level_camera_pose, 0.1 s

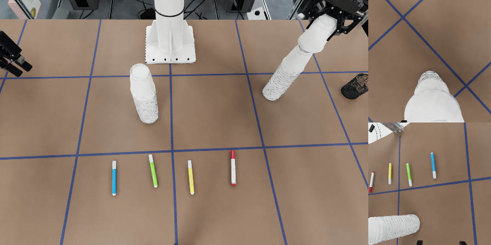R -441 476 371, 50 85 -19, -86 51 0, 50. L 466 456 542, 0 100 0, -75 0 67, 72. Camera 825, 4 91 41, 100 -5 0
R390619343550585481414551500050 L617614385500600500425500567072

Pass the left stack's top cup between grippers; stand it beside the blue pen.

L616611386500600499426500567072
